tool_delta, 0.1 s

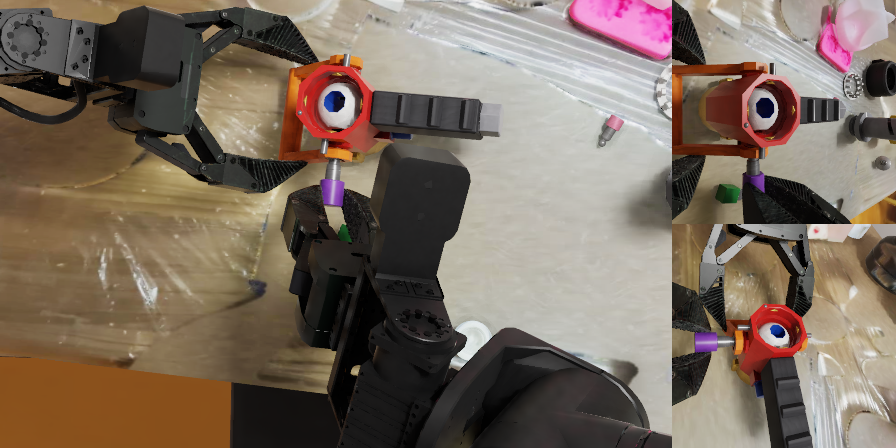R -216 827 92, -36 76 54, 87 48 -11, 18. L -241 872 167, 69 72 -9, -13 -1 -99, 78. Camera 901, -25 96 9, 97 25 0

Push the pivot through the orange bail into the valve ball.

R506503503499500500482 L500500500500500500459
